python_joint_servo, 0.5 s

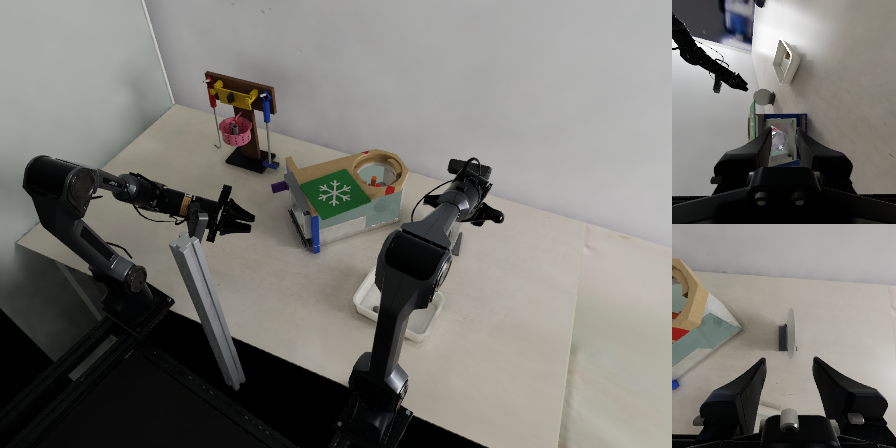R joints -8 100 -78 12 44 -20, 444 -325 179, 50 6 -87, 11 -99 -1, 58. L joints 10 82 -21 87 -60 43, 236 118 159, 37 -84 -39, -29 29 -91, 29. Camera -352 -370 993, 60 27 -75, 41 -91 0
right.servo_j([-0.135, 1.740, -1.365, 0.216, 0.769, -0.352])
right.gripper.move(0.058)
left.servo_j([0.172, 1.429, -0.363, 1.521, -1.047, 0.758])
left.gripper.move(0.029)

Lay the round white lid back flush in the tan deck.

right.servo_j([-0.203, 1.852, -1.459, 0.402, 0.839, -0.780])
left.gripper.move(0.030)
